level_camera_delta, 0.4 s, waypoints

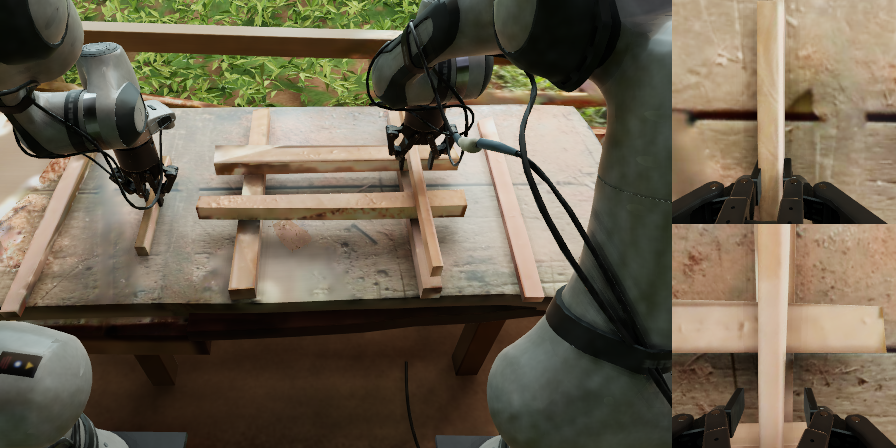R 179 705 781, 0 100 0, 100 0 4, 58. L -374 777 738, 1 100 0, 100 -1 5, 21. Camera 797, 1 75 66, 100 -2 0

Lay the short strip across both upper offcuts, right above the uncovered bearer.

R518460498 L506453499500500500479
